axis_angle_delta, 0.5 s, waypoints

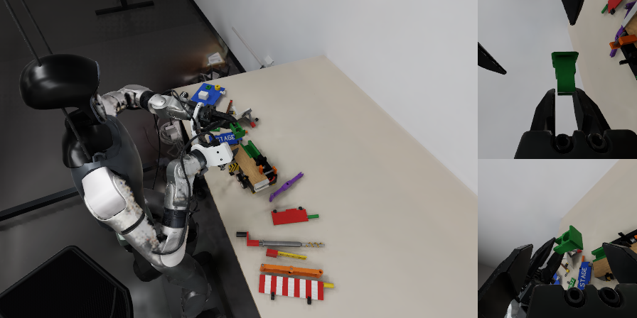R 315 -30 227, 91 42 -8, 18 -54 -82, 81. L 350 21 215, 78 -62 -10, 3 19 -98, 18. Camera 117 -545 792, 26 58 -77, 92 -40 0

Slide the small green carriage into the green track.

right position: 8.9 2.1 0.2; rotation: -0.76 -0.64 0.13 30.7; gripper: 8.2
left position: 1.6 3.7 -2.1; rotation: 1.00 0.06 0.00 36.2; gripper: 0.0
